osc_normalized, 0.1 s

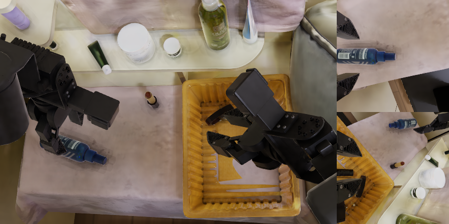R 343 -139 136, 32 60 -73, 78 -60 -15, 41. L 334 173 95, -21 19 -96, -92 29 26, 63. Camera 144 -202 866, 29 21 -93, 6 -98 -20

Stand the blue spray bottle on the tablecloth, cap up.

[0.002, 0.000, 0.004, 0.000, 0.000, 0.000, 0.21, 0.002, 0.000, 0.001, 0.000, 0.000, 0.000, -0.19]
